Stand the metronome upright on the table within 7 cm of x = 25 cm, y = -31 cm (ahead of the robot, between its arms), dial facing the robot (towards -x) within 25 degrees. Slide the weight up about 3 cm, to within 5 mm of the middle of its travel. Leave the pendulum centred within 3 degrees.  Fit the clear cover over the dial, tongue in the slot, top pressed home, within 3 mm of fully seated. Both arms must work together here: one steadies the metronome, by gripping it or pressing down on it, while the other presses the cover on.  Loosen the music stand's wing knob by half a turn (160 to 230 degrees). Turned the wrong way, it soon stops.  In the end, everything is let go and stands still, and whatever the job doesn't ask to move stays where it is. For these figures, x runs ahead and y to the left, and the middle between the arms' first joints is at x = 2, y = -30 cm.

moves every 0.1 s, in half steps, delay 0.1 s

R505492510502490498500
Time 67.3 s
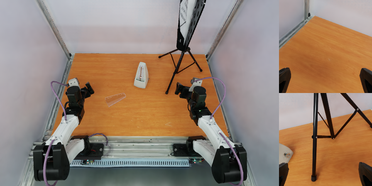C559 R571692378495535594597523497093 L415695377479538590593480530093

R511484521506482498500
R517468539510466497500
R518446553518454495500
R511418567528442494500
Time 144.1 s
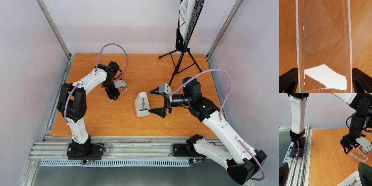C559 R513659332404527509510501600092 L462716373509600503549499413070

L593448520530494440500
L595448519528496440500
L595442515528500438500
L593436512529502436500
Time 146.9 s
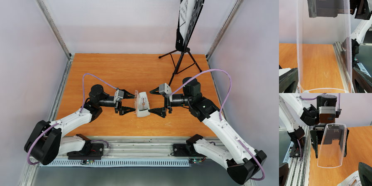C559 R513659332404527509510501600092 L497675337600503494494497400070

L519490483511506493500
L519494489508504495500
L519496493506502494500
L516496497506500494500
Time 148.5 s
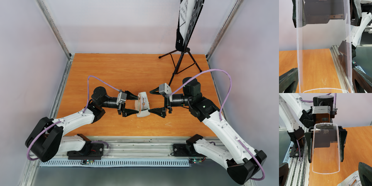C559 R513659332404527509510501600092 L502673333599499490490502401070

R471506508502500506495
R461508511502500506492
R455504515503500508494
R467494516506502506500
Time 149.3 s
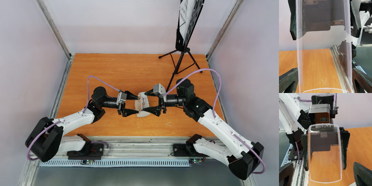C559 R507662333404525508509503600079 L502673333599499490490502401070

R479496509504502504495
R479496509504502504495
R476496506504502502495
R476498506
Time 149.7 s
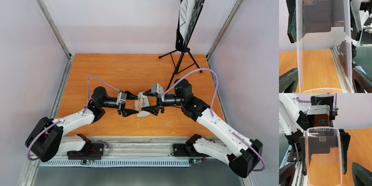C559 R505662334403525508509502600074 L502673333599499490490502401070

R481496507504502502495
R487490507504504504492
R489488507506504504492
R490488505506502504492
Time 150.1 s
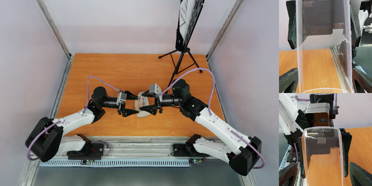C559 R503663334404526508509503600067 L502673333599499490490502401070

R490490503504502504493
R492492503504500504495
R496496504
hold
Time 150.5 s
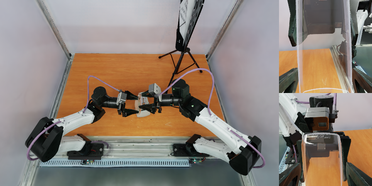C559 R502662334403524509510501600059 L502673333599499490490502401070

hold
hold
R500502500500500500495
R500500500500500500495
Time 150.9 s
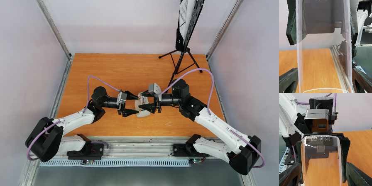C559 R502662335403523509510501600058 L502673333599499490490502401070

R500500500500500500492
R500500500500500500492
R500500500500500500495
R500500500500500500495
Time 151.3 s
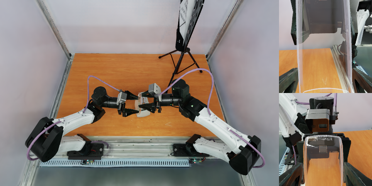C559 R502662335403523509510501600054 L502673334600500491491502400070

R500500500500500500506
hold
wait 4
L500498500500500500522
L500498500500500500522
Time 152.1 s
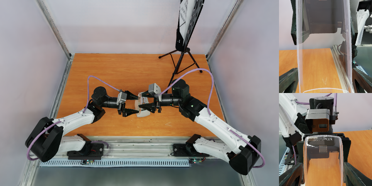C559 R502662335403523509510501600054 L502673334600500491491502400073

L500498500500500500516
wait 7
R520496497500502498500 L480498505
R540494497 L459500507498498500500
R538510505492514493500 L454498521486494505500
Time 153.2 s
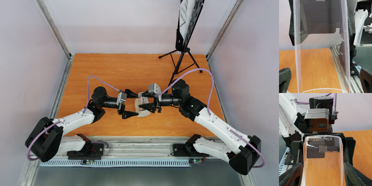C559 R502662335403523510510501599054 L501673333599499490490502401091

R529528510489524487500 L460500531471490508500
R507554515481534483500 L475502538457490513500
R498572526476542476500 L485498545449488514500
R496576532476550476500 L488490551445486516500
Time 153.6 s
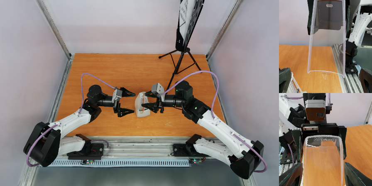C559 R505664336406527519520503598054 L496673337600502495495492400091

R499572540478556476500 L488492553443484516500
R505574540481560479500 L488500553441480518500
R509572541485564481500 L490508553438478520500
R515566539491566483500 L490512553438476520500
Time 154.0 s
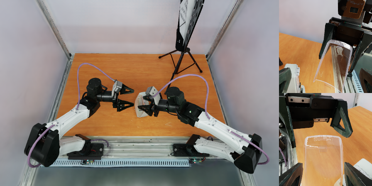C559 R503675338415540534541509591054 L494670343600508499502470405091

R517556541497568488500 L490512553438474520500
R519546541503570492500 L488516553438474520500
R521538542508570495500 L489516549440472520500
R526528536514570499500 L491518547440472520500
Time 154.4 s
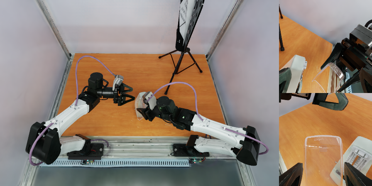C559 R504687340431549552563507577054 L494671349598517506514448416091

R530522534518570501500 L491520543442470522500
R532514528524570506500 L491520539442470522500
R534508524527568510500 L494522536444470522500
R537500519531566512500 L496524530444470522500
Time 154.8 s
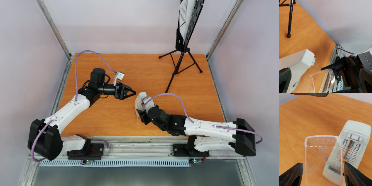C559 R505694341448548571581501558054 L493673355595529512529431434091

R541494515535566516500 L496526528446468522500
R539486513533560516500 L500526522448468522500
R539484511531554516500 L503526516448468522500
R535480512523540512500 L503524514450468523500
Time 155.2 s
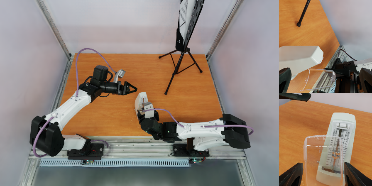C559 R507697340466536587593497538054 L493676358589542516544421457091

R529480512517528509500 L501524514450466523500
R523484512512520505500 L501526510452464525500
R520488507508514501500 L501526508452464525500
R516492505506510498500 L502528504454462527500
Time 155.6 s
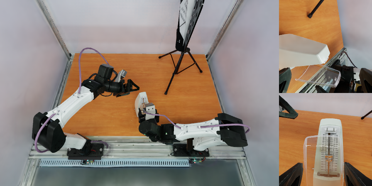C559 R509695342474529592596501527054 L495679358582555516557420481091

R514494505506508496500 L500528504454462527500
R512496503504506496500 L504528504460464531500
R508498503502504496500 L510528505463468538500
R504500500 L520528507471476546500
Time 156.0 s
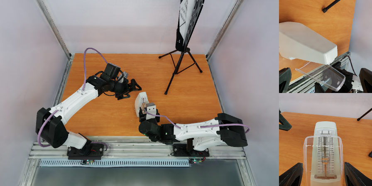C559 R511694342477526594597500524054 L497683357572568515568427505091

L523530510476482552500
L521532510482486557500
L513534509484486557500
L500528504489488545500
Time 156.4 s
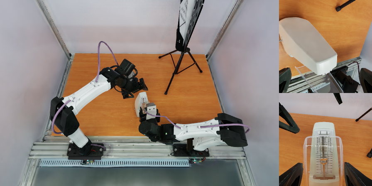C559 R511694342478526594597499523054 L504685359554583510582445515091

L490530501489488541495
L482528501491490537495
L488524503492492535500
L492526503494494534500
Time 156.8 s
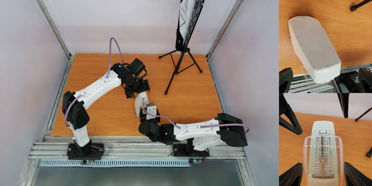C559 R512694342478527594597498523054 L506689359539592507590461519087

R496498500 L488520501494494526500
R496498500 L486520501494494524500
R496498500 L488518501494494524500
R496498500 L494516506496494526500
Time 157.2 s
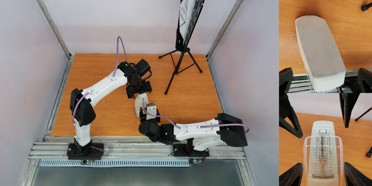C559 R512694342479527594597498523054 L506692359528596504594471520087

R496498500 L494516504496494522500
L488514499497494516500
R496498500 L484508501497494512500
R496498500 L486502503499494508500
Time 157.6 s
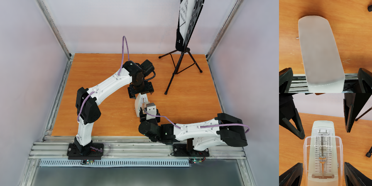C559 R512694342479527594597498523054 L507694359522598502596478520087

L488502503500494506500
L490502505502496506500
L492502505502496504500
L494500506
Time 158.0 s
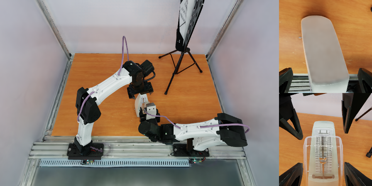C559 R512694342478527594597498523054 L506694358520598503596480521087

L496500504
hold
hold
hold
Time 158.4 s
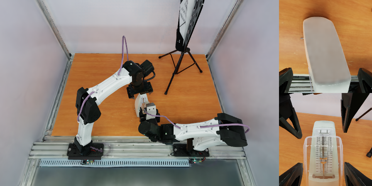C559 R511694342478527594597498523054 L506694359519598503596481522087

L504502502500500500495
L506502502500500500495
L506502500500500500490
L502502500498500500490
L502500500498500500490
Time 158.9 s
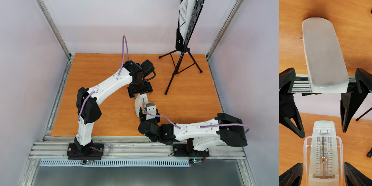C559 R511694342478527594597498523054 L506694359519598504596481522078

L502500500498500500490
L502500498500500500490
L500502498498500500490
L500502498500500500490
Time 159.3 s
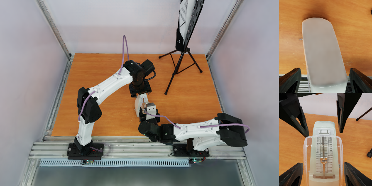C559 R511694342478527594597499523054 L506694359519598503596481522063

L498502498500500500493
hold
hold
hold
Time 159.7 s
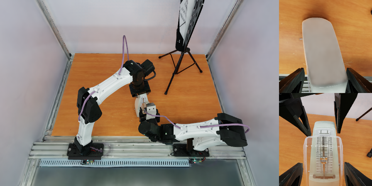C559 R511694342478527594597499523054 L506694359518598503596481522056

hold
L500502498500500500495
L500498500500500500495
L502496500500500498490
L500496500500500500491
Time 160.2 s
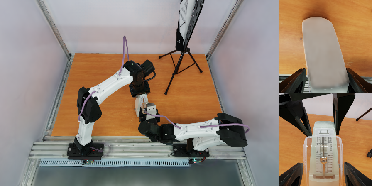C559 R511694342478527594597499523054 L506694359518598503596481522050

L498498498500500500493
L498498498500500500495
L498498498500500500495
L498498498500500500505
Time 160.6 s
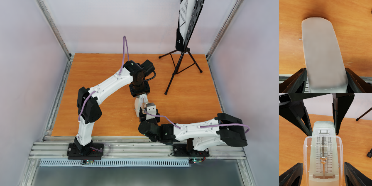C559 R511694342478527594597499523054 L506694359518598503596481522049

hold
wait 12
R497500512
R494502526
R492504535500502500500
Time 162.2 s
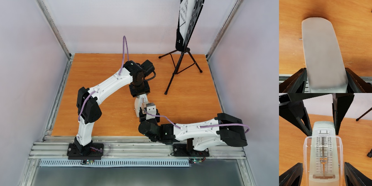C559 R511694342477527594597500523054 L506694359518598503596481523049

R491506539
R492504532
R492502526
R492500524
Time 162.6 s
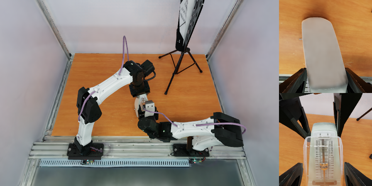C559 R510695347479527594597500522054 L506694359518598503596481523049

R497500520
R499506514498500498500
R501510510
R501514510
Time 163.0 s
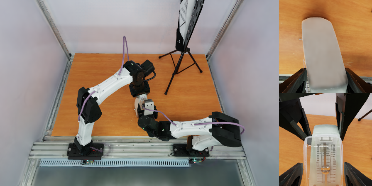C559 R509696348478527594597500523054 L506694359518598503596481523049

R503518510496502496500
R505514508
R505510508
R507508509
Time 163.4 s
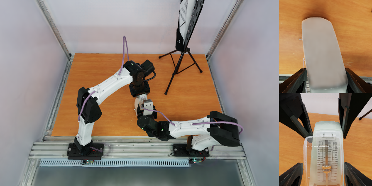C559 R508697348478528593597500523054 L506694359518598503596481523049

R507508509
R507508509
R507508509
R506508506
R504508502
R502506500
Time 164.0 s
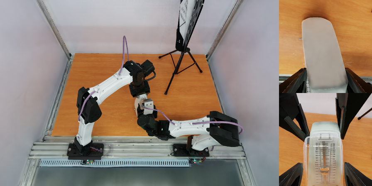C559 R509697350479528594598500522054 L506694359518598503596481523049

R500504498
R500504498
R500504498
R500504498
R500504498
R500504498
R500504498
R500504498
R500504498
R502504500498498498500
R502504502494498498500
R502504506492498497500
R501504508490498495500
R501506508488498497500
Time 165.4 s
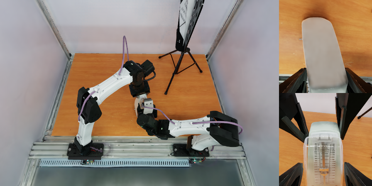C559 R509698350479530593598499522054 L506694359518598503596481523049

R501506508488498497500
R501506508486500497500
R501506508486500497500
R501506508486500497500
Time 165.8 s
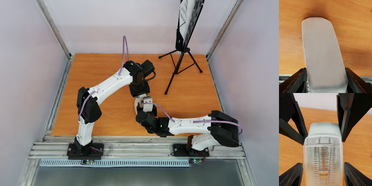C559 R508698351480535591598498522054 L506694359518598503596481523049

R501506508486498499500
R501506510488500499500
R501506510488500497500
R503506508490500497500
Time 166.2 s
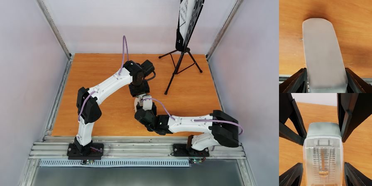C559 R508698352480540589597499522054 L506694360517598504596482523048

R503506508492500497500 L504500498
R504506506 L504500498
R504506506 L504500498
R504506504 L504500498
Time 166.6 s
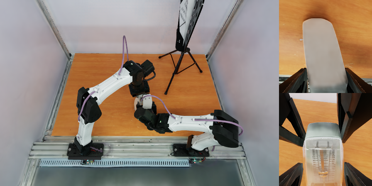C559 R508698353480543588597499522054 L506694360517598504596482523048

R504506504 L504500498
R502506504 L504500498
R504506502
R504504500 L504500498
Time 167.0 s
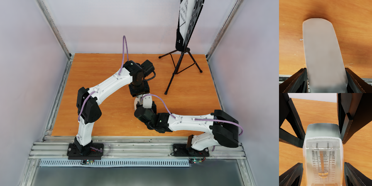C559 R508698353480544587597500523054 L506694360517598504596482523048

R504504500
R504504500
R504504500
R504504500
R504504500
R504504500
R504504500
R504504500
R504504498502500498500
R504504496506500500500
R504502494508500501500
R505502492508500501500
R505502490508502501500
R507500488508502501500
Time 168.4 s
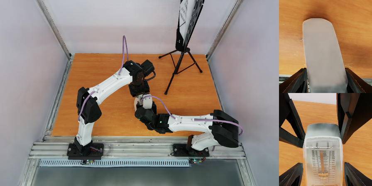C559 R508698353479542589597500523054 L505694360517598504596482523048

R507500488506502500500
R507502490
R505502490
R505502490
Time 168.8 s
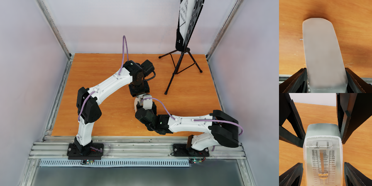C559 R508698353479540589597500523054 L506694360517598504596482523048

R505502490
R507502492
R506502494
R506502496
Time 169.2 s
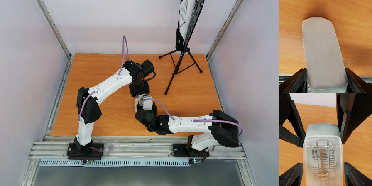C559 R508698352480538590598499522054 L506694359518598503596482522048

R504502498 L500500506
L498500506
L498500506
L498500506
L498500506
R498500498500500500529 L498500506502498502490
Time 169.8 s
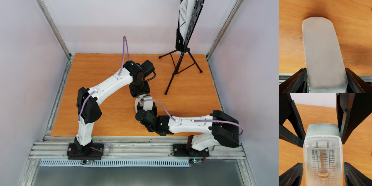C559 R509698352480538590598499522054 L506694359518598503596482522048

R498500498500500500529 L498500506
R496496500500498502521 L498500506
R483474507505498510500 L495502508
R479470509505498512500 L495500508
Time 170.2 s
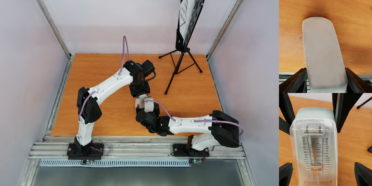C559 R512702351483542589598494521081 L507694358519598502596481522048

R477470506505498512500 L495500508
R479472507505498510500 L495500508
R482474505505498508500 L495500508
R488480503504498506500 L496502506
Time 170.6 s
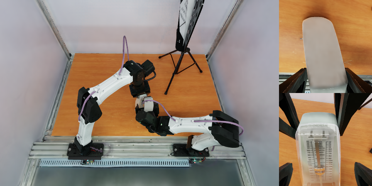C559 R510700351481540590598497522081 L507694359519598502596481522048

R494490502 L498500504
R505488488 L498500504502500500540
R510482473 L498500502500500500540
R519474457500500500506 L498502500500500500535
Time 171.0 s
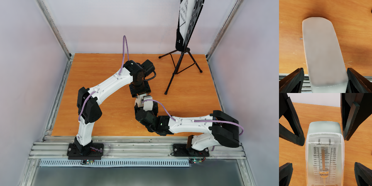C559 R509698351480539590597499522081 L507693359519598503596481522071

R528468444500502498506 L496508498498502502506
R538470442500506496507 L492500495500502494500
R546474445501510492500 L488488495501502486500
R549482451501512490505 L482472493504502474500
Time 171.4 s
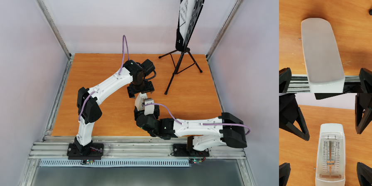C559 R508692343474538589596503527088 L507693359519598504595480522091

R553484456501512490500 L478450496509502463500
R548494473503512490500 L468444496511502453500
R543498489503512490500 L464448496514504449500
R536504500505512490500 L464456494514506447500
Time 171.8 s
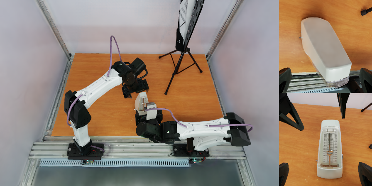C559 R511689336475540588596503526092 L501687358533594508591466524091

R530502504505508490500 L472464496512508449500
R524500504507508492500 L490474499511508459500
R522500504507506492500 L496478498509510463500
R520500501504506494500 L500482496508510466500
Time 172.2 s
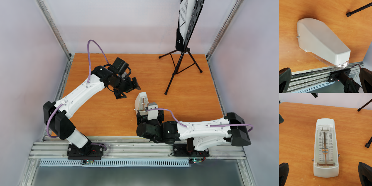C559 R513689336478540589597501524092 L493682357551585514582447523091

R514502501502504496500 L494486496506510470500
R508502499 L492484497508508472500
L498484496508508476500
L500488494505508480500
